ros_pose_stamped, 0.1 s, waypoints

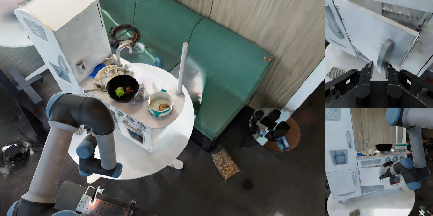R 529 239 277, 75 22 -63, 29 -96 0, 25. Camera 52 -321 1535, 49 18 -85, 35 -94 0
pose: {position: {x: 0.5286, y: 0.2392, z: 0.2767}, orientation: {x: -0.892, y: -0.133, z: -0.427, w: 0.062}}
gripper: {position: 0.0253}

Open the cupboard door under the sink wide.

pose: {position: {x: 0.5186, y: 0.2515, z: 0.2817}, orientation: {x: -0.898, y: -0.113, z: -0.421, w: 0.053}}
gripper: {position: 0.0252}
